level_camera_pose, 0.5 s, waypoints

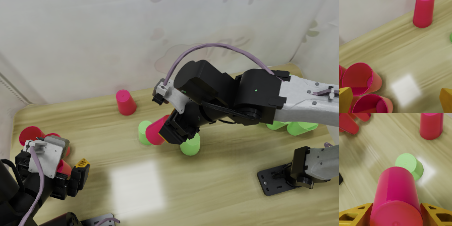R -1 542 197, -61 79 3, 44 30 85, 45. L -252 560 120, 10 67 74, 95 15 -26, 86. Camera 713, 0 92 38, 100 0 0
R500636299439579503544530585045 L437640280510567574595515474086

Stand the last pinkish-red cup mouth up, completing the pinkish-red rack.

R508627295403521489509575566035 L465633285568515571572498431088
